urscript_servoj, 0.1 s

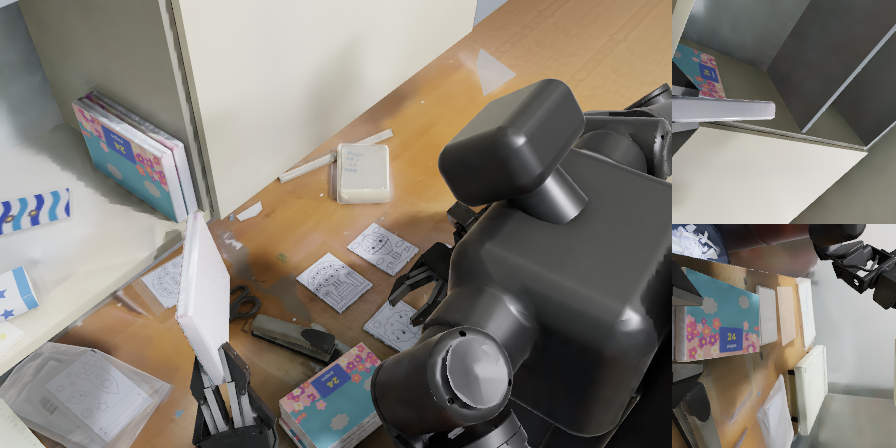R joints 20 -70 35 -142 -25 1 15, 182 -23 141, 19 94 -29, 98 -20 0, 45. L joints 58 17 28 -140 76 -28 -54, 218 328 388, 61 -36 70, -65 -73 20, 18. Camera -114 528 986, 43 -54 -72, -78 -63 0
servoj([0.3426, -1.2140, 0.6040, -2.4854, -0.4442, 0.0208, 0.2558]) # right
rq_move(148) # right
servoj([1.0045, 0.2965, 0.4950, -2.4516, 1.3274, -0.4947, -0.9504]) # left
rq_move(212) # left

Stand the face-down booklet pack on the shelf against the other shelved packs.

rq_move(144) # right
servoj([0.8635, 0.3242, 0.4931, -2.4195, 1.2606, -0.5745, -0.8963]) # left
rq_move(255) # left
